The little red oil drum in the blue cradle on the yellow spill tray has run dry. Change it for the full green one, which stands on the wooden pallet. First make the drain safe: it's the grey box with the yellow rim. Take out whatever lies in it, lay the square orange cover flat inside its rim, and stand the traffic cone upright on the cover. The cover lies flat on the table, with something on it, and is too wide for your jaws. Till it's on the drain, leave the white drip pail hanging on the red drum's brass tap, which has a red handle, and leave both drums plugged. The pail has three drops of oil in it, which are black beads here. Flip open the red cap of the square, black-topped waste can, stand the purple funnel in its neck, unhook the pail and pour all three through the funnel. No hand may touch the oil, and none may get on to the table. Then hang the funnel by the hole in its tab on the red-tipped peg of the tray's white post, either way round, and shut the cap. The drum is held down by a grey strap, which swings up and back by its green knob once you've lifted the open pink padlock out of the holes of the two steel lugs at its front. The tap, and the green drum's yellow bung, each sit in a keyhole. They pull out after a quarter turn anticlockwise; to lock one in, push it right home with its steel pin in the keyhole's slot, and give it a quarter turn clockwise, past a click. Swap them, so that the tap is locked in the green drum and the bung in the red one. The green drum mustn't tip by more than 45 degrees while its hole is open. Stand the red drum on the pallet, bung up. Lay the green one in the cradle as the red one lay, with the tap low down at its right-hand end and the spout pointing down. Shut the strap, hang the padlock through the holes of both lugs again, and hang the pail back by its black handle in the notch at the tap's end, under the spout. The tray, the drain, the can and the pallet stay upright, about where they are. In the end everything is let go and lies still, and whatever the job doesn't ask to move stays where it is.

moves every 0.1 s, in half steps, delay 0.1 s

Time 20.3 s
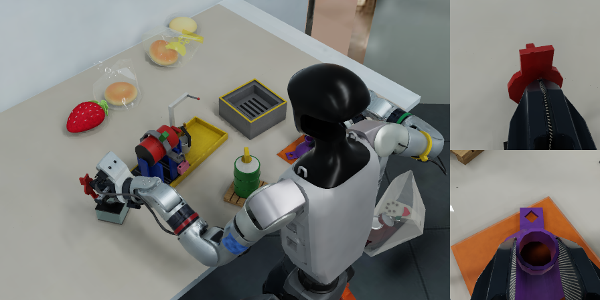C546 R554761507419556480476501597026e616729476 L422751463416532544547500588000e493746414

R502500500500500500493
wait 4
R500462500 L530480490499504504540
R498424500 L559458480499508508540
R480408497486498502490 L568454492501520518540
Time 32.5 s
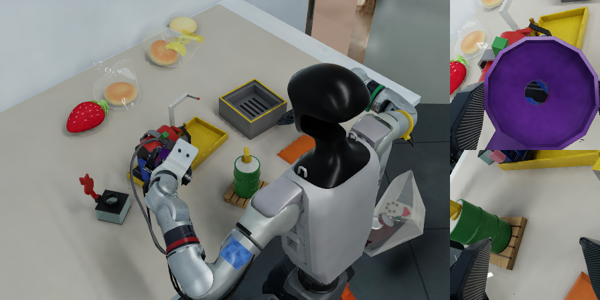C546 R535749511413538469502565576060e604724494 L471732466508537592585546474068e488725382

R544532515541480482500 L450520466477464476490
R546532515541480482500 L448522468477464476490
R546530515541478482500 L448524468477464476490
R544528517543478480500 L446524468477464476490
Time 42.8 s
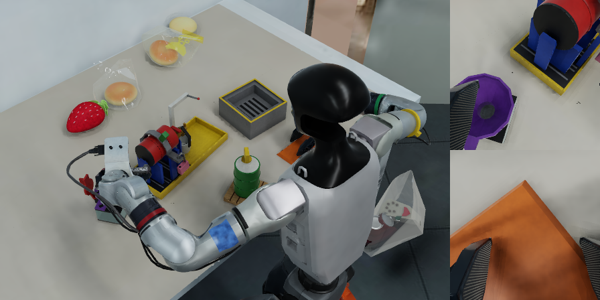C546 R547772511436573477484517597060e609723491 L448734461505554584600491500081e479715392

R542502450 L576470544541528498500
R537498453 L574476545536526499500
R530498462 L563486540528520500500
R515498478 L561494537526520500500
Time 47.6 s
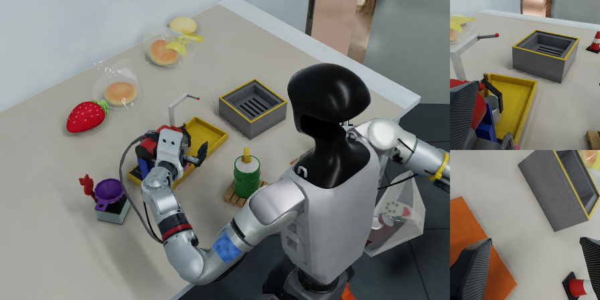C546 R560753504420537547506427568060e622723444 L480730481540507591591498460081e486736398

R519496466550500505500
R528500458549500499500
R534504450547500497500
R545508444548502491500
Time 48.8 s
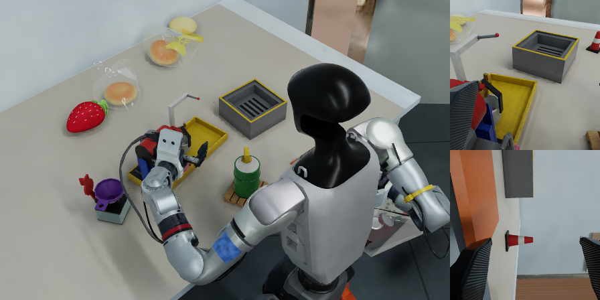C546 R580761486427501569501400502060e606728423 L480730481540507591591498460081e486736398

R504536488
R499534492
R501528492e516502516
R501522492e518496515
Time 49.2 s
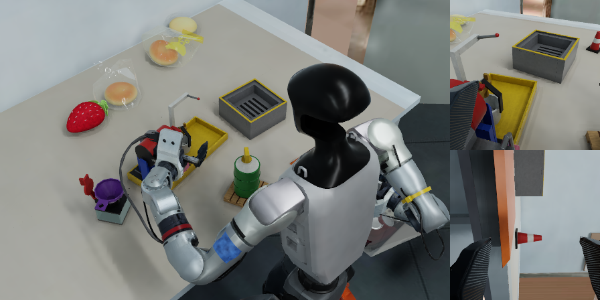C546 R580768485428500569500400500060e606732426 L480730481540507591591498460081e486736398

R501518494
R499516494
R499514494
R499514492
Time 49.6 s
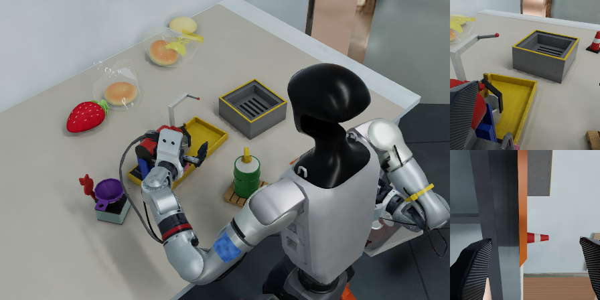C546 R581771485428500569500400500060e608732428 L480730481540507591591498460081e486736398

R499512492e515496510
R499506492e515492508
R501500494
R501498492
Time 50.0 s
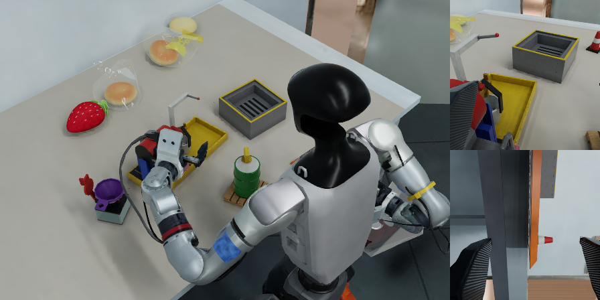C546 R580773485427501568499400500060e609733430 L480730481540507591591498460081e486736398

R501496492
R501496492
R501496492
R499496496
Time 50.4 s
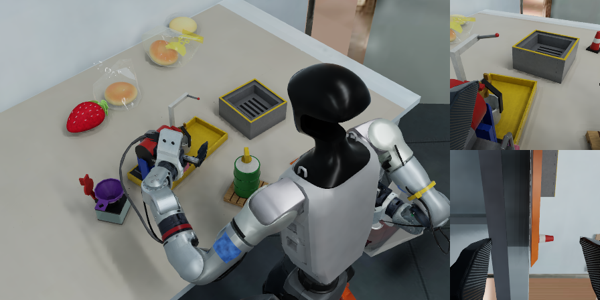C546 R581773484428501569499400501060e609733430 L480731481540507591591498460081e486736398

hold
hold
hold
hold
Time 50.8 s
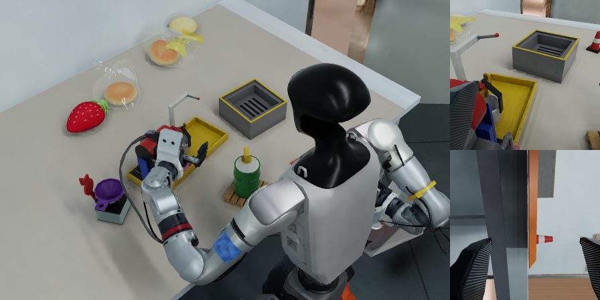C546 R580773484427501569500400501060e609732430 L480731481540507591591498460081e486736398

R488500512
R476500523
R470500528
R479500519
R484500516
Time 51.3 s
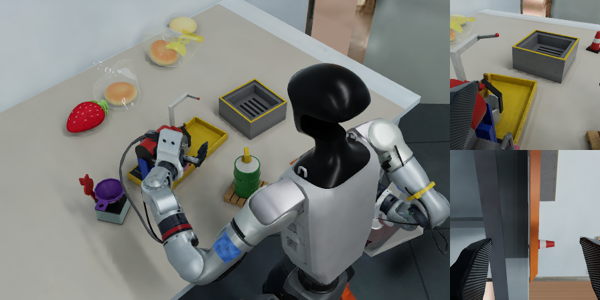C546 R577773487427501568500400501060e609734430 L480731481540507591591498460081e486736398

R486500516
R483500518
R486500516e503504508
R486498514e505502509
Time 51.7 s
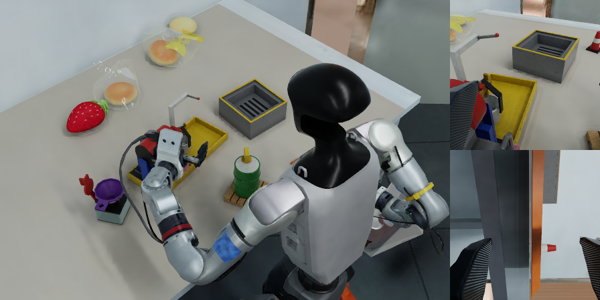C546 R575773489427501568500400502060e608735431 L480731481540507591591498460081e486736398

R484498514
R484498514
R488500510
R493500507
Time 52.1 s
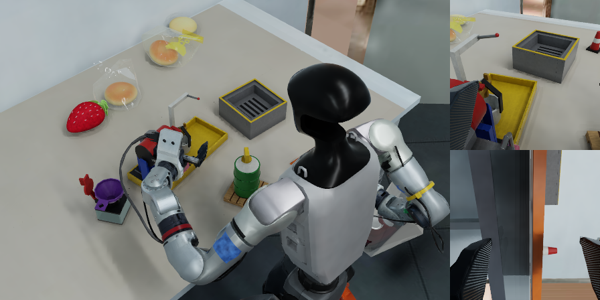C546 R573773491427501569500400502060e609735432 L480731481540507591591498460081e486736398

R497500504
R497500504
R497500504
R497500504
hold
R500500502500500500460
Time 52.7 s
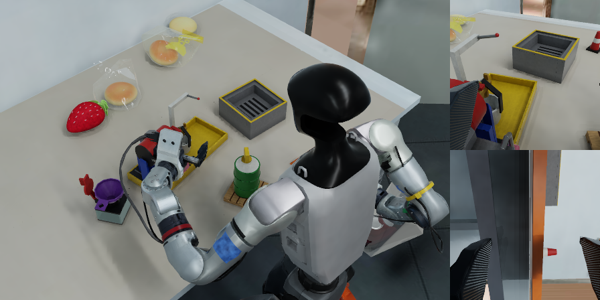C546 R572773492427501568500400501060e609735432 L480731481540507591591498460081e486736398

R500500500500500500460
R500500500500500500460
R500500500500500500473
R500500500500500500487
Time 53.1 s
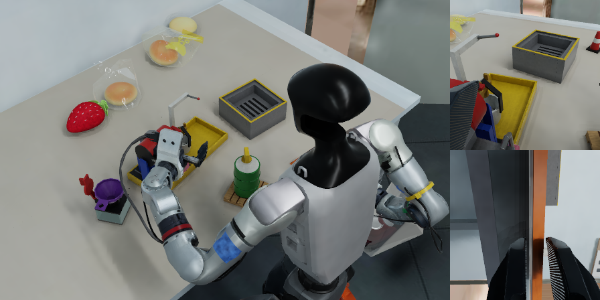C546 R572773492427501569500400501010e609735432 L480731481540507591591498460081e486736398

R500500500500500500495
R500500500500500500495
R500500500500500500495
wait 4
R495468505
R490436511
R466414535500500500495
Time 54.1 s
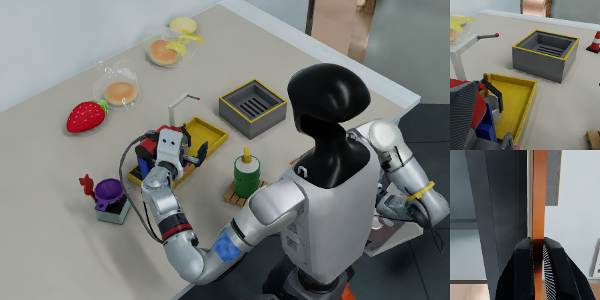C546 R572772492427503569499400503007e609735432 L480731481540507591591498460081e486736398

R445406561
R430408577504500503495
R428412580500502500495
R434424575
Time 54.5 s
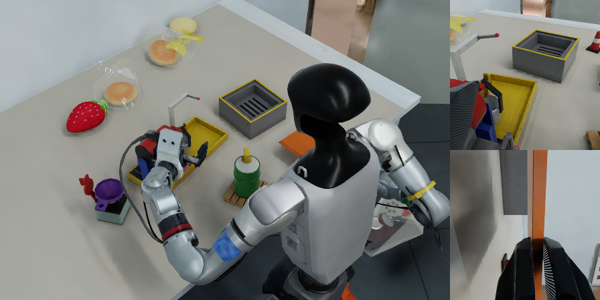C546 R563759502427505568497400504007e609734431 L480731481540507591591498460081e486736398

R444438565500502500495
R449452559498502500495
R466464539
R464472541498500500495e495526550
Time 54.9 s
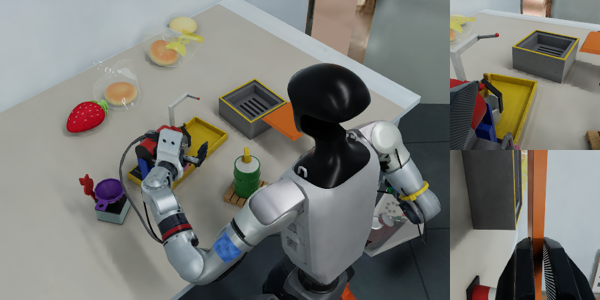C546 R553750513428507569496400506007e607742440 L480731481540507591591498460081e486736398

R457478546496500497495e487532563
R443474558496500497495
R462482539
R462492541494502497495
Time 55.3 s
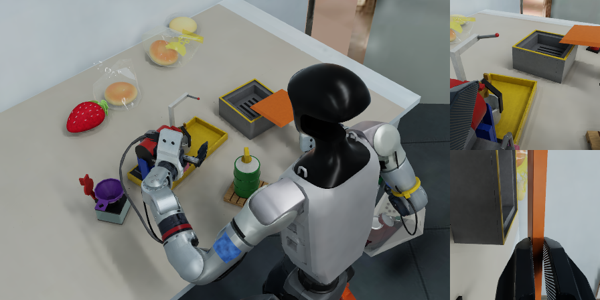C546 R545747522428510569494401509007e604747450 L480731481540507591591498460081e486736398

R457498548495502495495
R445492557497500495495
R463498543497500493495
R468498536497500495495
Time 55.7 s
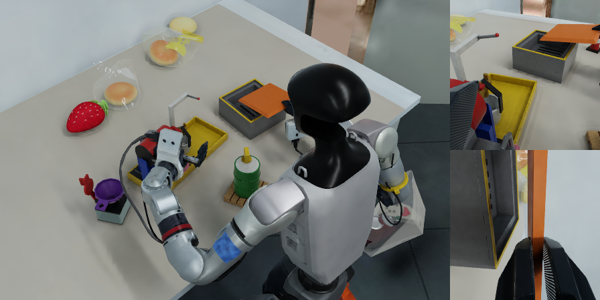C546 R537747531429517568491401514007e598752462 L480731481540507591591498460081e486736398

R471496534499502496495
R469492534
R476490529502500498495
R480490523
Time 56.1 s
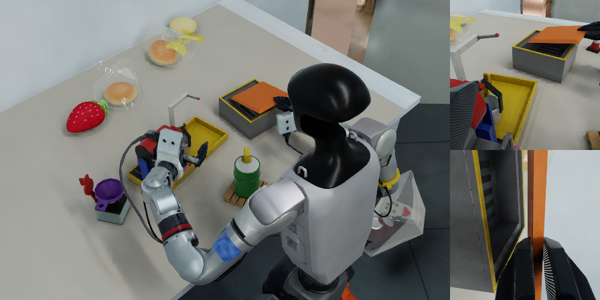C546 R533749535430521568489402518007e594753467 L480731481540507591591498460081e486736398

R481486519502500500495
R482484515
R484482516
R484480516506500501495
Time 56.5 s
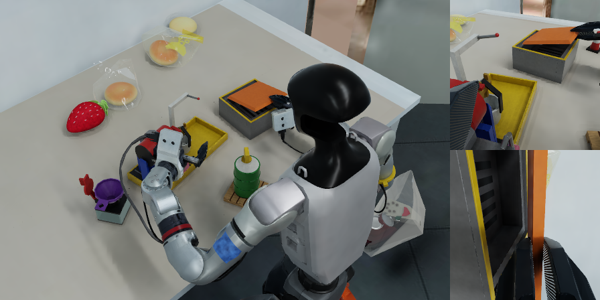C546 R530750538430523568487403521007e591753470 L480731481540507591591498460081e486736398

R483480518
R486480512
R491480509506500501495
R493480505506498501495
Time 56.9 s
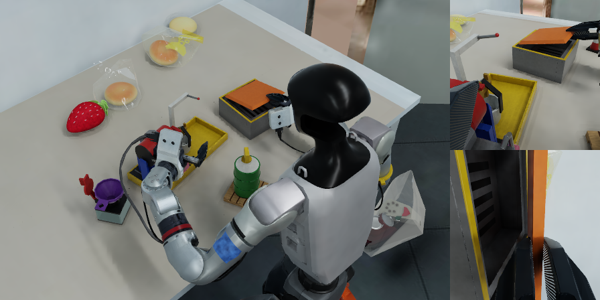C546 R529750540430524568487403521007e590753472 L480731481540507591591498460081e486736398

R493480505506498501495
R493480503506498501495
R495480503506500503495
R495480503506500503495
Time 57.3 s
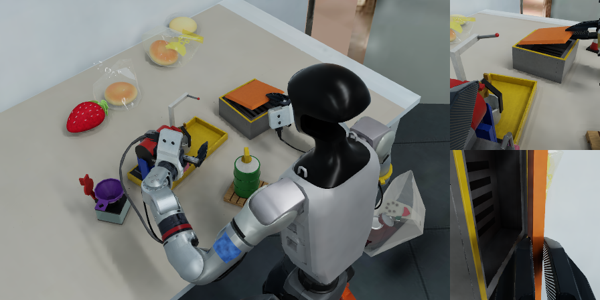C546 R529750540430525567486403521007e590752473 L480731481540507591591498460081e486736398

R496484501506500503495
R498488502
R500494502
hold
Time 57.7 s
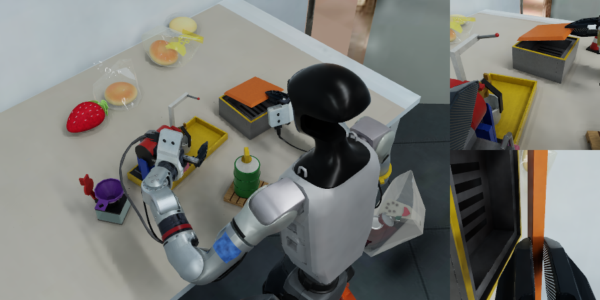C546 R528748540430523568487403519007e589752473 L480731481540507591591498460081e486736398

hold
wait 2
R500510498
R501518494502500498495
R501526492
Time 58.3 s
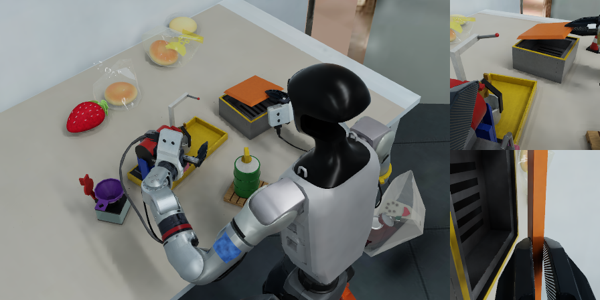C546 R528748541430521568488402518007e589752473 L480731481540507591591498460081e486736398

R499524492
R499520496
R498522498
R498520498
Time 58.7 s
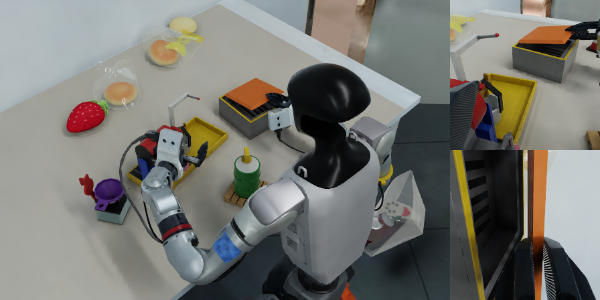C546 R528750540431521569487402516007e590753472 L480731481540507591591498460081e486736398

R499516496
R499510496
R498510498
R496510501
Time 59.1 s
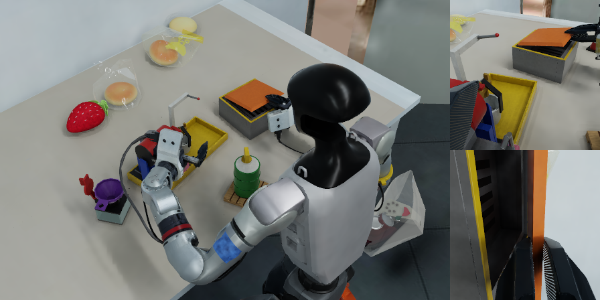C546 R528752540431521569487402516007e590753472 L480731481540507591591498460081e486736398

R491510505
R493510503
R496510501
R498510498
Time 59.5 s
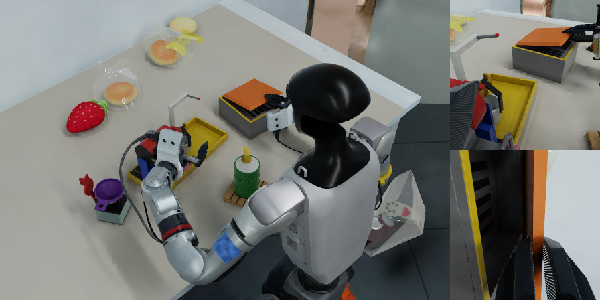C546 R527752541430520569487402516007e589753473 L480731481540507591591498460081e486736398

R500510498
R500510498
R500510498
R500510498
R500508498
R500508498
R500508498
R500506498
R500506498
R500506498
R500506500
R500506500
R500504500
R502496500
R502488498
R500488498
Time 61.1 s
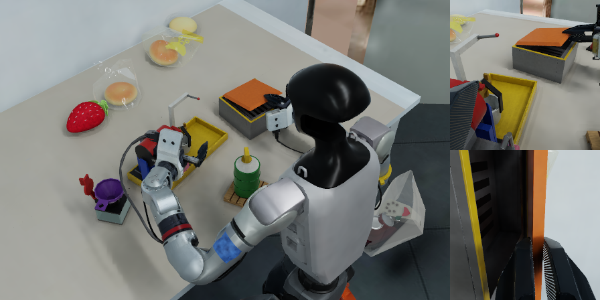C546 R527752541431521569487402517007e589753473 L480731481540507591591498460081e486736398

R500490498
R503492494
R504492488
R502492488
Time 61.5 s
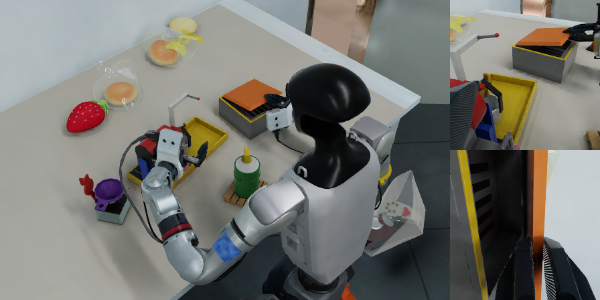C546 R528752540431524568485403519007e589753472 L480731481540507591591498460081e486736398

R499484494508500503494
R498484498508500503495
R500486500505500505495
R500486500505500505495
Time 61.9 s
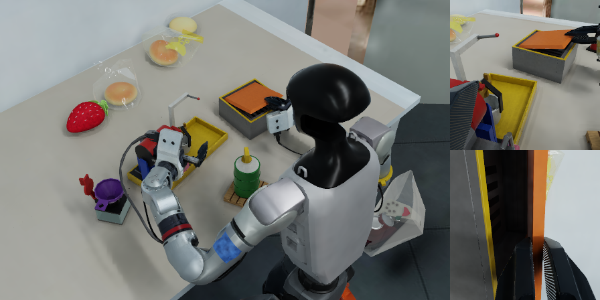C546 R528752539431524568485403519007e589753471 L480731481540507591591498460081e486736398

R500486502505500505495
R500486502
R498486502
R498486502
R500488502
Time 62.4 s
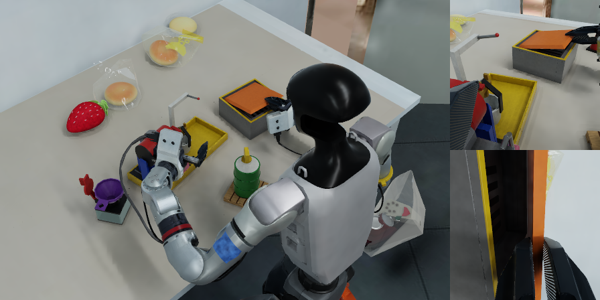C546 R528752539431523568486403518007e589753471 L480731481540507591591498460081e486736398

R500492502
R500494502
R500496502
hold
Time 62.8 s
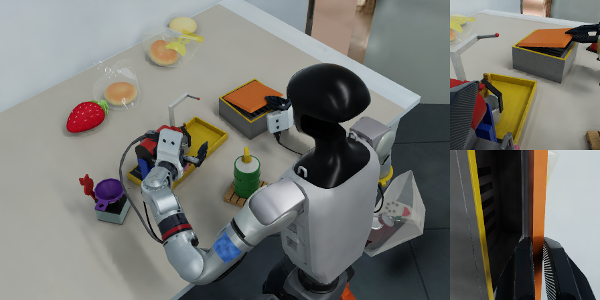C546 R528751539430521569487402517007e589753471 L480731481540507591591498460081e486736398

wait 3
R502500502
R504500503
R504502503
R502504502
R502508502
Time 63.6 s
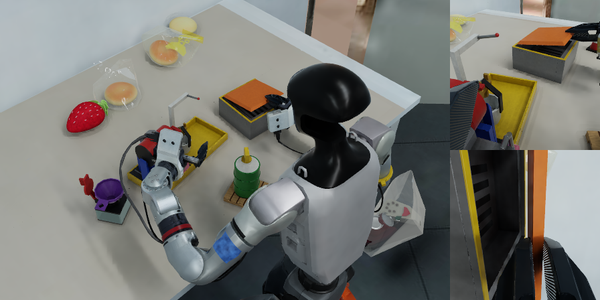C546 R528751539431521569487402516007e589753471 L480731481540507591591498460081e486736398

R502512502
R502514502
R502516500
R500512498
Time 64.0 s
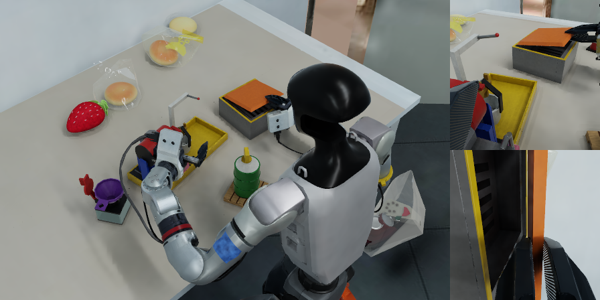C546 R528751540431520569488402516007e589753471 L481731481540507591591498460081e486736398

R500510498
R500508498
R500508498
R500508498
R500508498
R498506498
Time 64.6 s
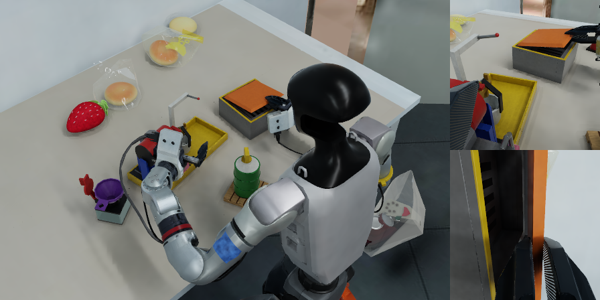C546 R528752540431520569488402516007e590753471 L481731481540507591591498460081e486736398

R498504498
hold
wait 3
R497502506
R495502509
